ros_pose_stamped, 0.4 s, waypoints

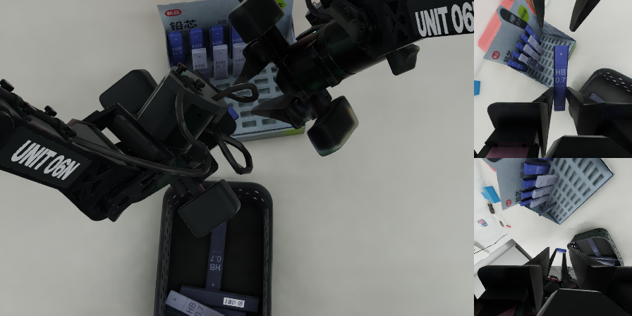R 353 -41 178, 6 62 -78, -64 -57 -51, 32. L 313 30 133, 52 -24 -82, -76 -57 -32, 17. Camera -13 -13 838, 40 -2 -92, -2 -100 1
right_pose: {position: {x: 0.3527, y: -0.0412, z: 0.1780}, orientation: {x: -0.882, y: 0.333, z: 0.085, w: 0.321}}
right_gripper: {position: 0.0324}
left_pose: {position: {x: 0.3131, y: 0.0297, z: 0.1325}, orientation: {x: -0.832, y: 0.465, z: -0.302, w: 0.022}}
left_gripper: {position: 0.0175}

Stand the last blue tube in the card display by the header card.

right_pose: {position: {x: 0.3464, y: -0.0462, z: 0.1824}, orientation: {x: -0.844, y: 0.384, z: 0.147, w: 0.345}}
right_gripper: {position: 0.0332}
left_pose: {position: {x: 0.3200, y: 0.0302, z: 0.1335}, orientation: {x: -0.791, y: 0.512, z: -0.333, w: 0.045}}
left_gripper: {position: 0.0000}
